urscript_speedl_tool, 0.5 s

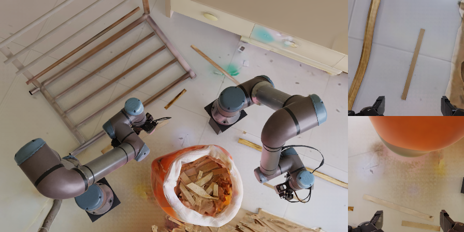R -157 1807 400, 4 99 -14, -65 -8 -76, 88. L 583 1984 151, -1 100 -2, -17 -3 -98, 87. Camera 2172, 0 97 26, 100 0 0

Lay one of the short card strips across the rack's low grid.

speedl(in_tool([-0.023, -0.230, 0.187, 0.06, -0.03, -1.03]), a=5) # right
rq_move(0) # right
speedl(in_tool([0.003, 0.002, 0.018, 0.01, 0.01, 0.08]), a=5) # left
rq_move(2) # left
